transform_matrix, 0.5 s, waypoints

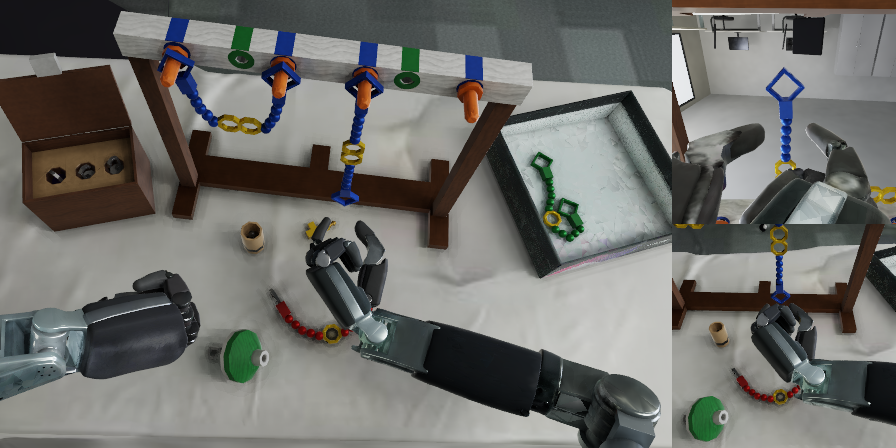R 439 -56 110, 99 -10 0, 10 99 0, 34, tips 9 12 127, 9 76 144, -2 35 87, -18 32 83, -36 29 82. L 307 136 197, 58 -20 -79, -32 -95 0, 22, tips -8 13 126, -5 66 144, 4 34 85, 21 31 80, 37 31 78. Camera 154 1 757, 40 -7 -91, -1 -100 7
right matrix: 0.003 0.101 0.995 0.439 -0.004 0.995 -0.101 -0.056 -1.000 -0.003 0.003 0.110; gripper: 0.034; thumb: 0.009 0.012 0.127; index: 0.009 0.076 0.144; middle: -0.002 0.035 0.087; ring: -0.018 0.032 0.083; little: -0.036 0.029 0.082
left matrix: 0.747 -0.323 0.581 0.307 -0.253 -0.946 -0.201 0.136 0.615 0.003 -0.788 0.197; gripper: 0.022; thumb: -0.008 0.013 0.126; index: -0.005 0.066 0.144; middle: 0.004 0.034 0.085; ring: 0.021 0.031 0.080; little: 0.037 0.031 0.078

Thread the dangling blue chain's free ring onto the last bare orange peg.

right matrix: 0.002 0.101 0.995 0.450 -0.001 0.995 -0.101 -0.057 -1.000 -0.001 0.002 0.108; gripper: 0.030; thumb: 0.009 0.013 0.127
left matrix: 0.746 -0.322 0.583 0.307 -0.252 -0.947 -0.200 0.136 0.616 0.003 -0.788 0.197; gripper: 0.028; thumb: -0.008 0.014 0.126; index: -0.005 0.065 0.143
